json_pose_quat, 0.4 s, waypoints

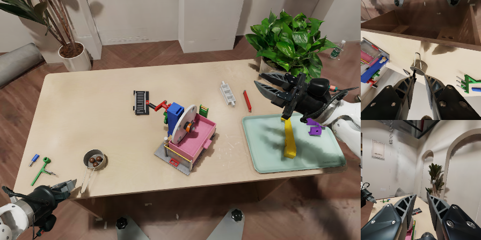R 492 -221 342, 50 86 10, 86 -51 8, 23. L 332 353 86, 69 -34 -64, 5 91 -42, 19. Camera 83 16 816, 53 -2 -85, -5 -100 0
{"right": {"position": [0.492, -0.221, 0.342], "rotation": [0.345, -0.567, -0.356, -0.658], "gripper": 0.023}, "left": {"position": [0.332, 0.353, 0.086], "rotation": [0.366, -0.058, 0.905, -0.210], "gripper": 0.019}}

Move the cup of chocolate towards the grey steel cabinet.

{"right": {"position": [0.492, -0.220, 0.343], "rotation": [0.345, -0.567, -0.357, -0.657], "gripper": 0.024}, "left": {"position": [0.384, 0.327, 0.033], "rotation": [0.373, -0.057, 0.908, -0.181]}}
